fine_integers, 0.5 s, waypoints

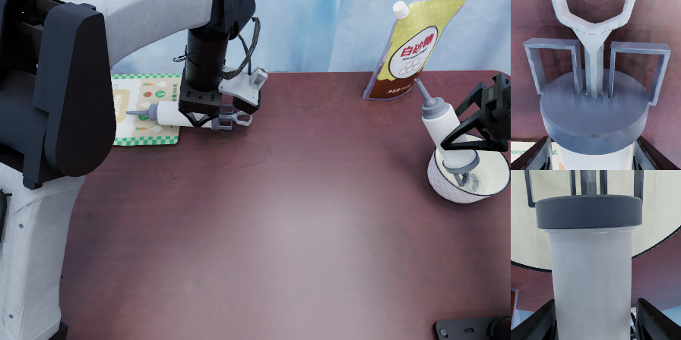R 293 -282 104, 10 53 -84, -85 49 20, 51. L 410 124 44, 9 19 -98, -99 10 -7, 52. Camera -11 56 535, 50 -5 -86, -6 -100 2
29310,-28166,10399,-12941,23913,6102,5143,40980,12404,4412,-19877,21754,1160,5200

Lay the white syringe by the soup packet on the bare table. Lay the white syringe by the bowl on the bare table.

29532,-28065,9901,-13027,23941,5831,4509,40837,12476,3412,-19896,21791,1252,4479
